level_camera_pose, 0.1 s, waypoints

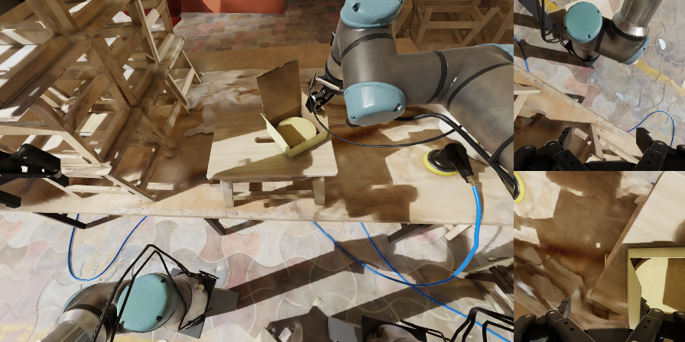R 165 413 477, 5 91 41, -89 22 -40, 87. L -472 330 184, -2 100 4, -89 0 -46, 88. Camera 750, -9 84 53, 99 10 0
R541603369505591541411522460087 L382583296498600504411500454088

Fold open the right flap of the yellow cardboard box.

R546603372505591541411523460087
